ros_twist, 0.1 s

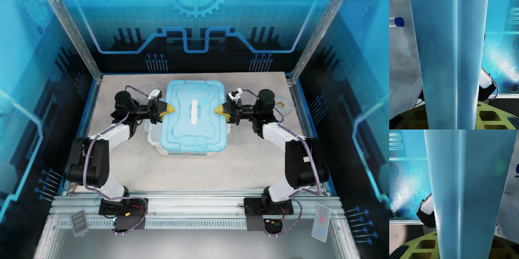R 308 -85 263, -2 100 0, 1 0 -100, 16. L 314 94 262, 1 -100 -1, 1 -1 100, 16. Camera -165 2 959, 50 0 -87, 0 -100 0

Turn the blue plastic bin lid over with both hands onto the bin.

right_twist: {linear: {x: 0.000, y: 0.000, z: 0.000}, angular: {x: 0.00, y: 0.00, z: 0.00}}
right_gripper: {position: 0.007}
left_twist: {linear: {x: 0.001, y: 0.002, z: -0.003}, angular: {x: 0.00, y: 0.00, z: 0.00}}
left_gripper: {position: 0.011}
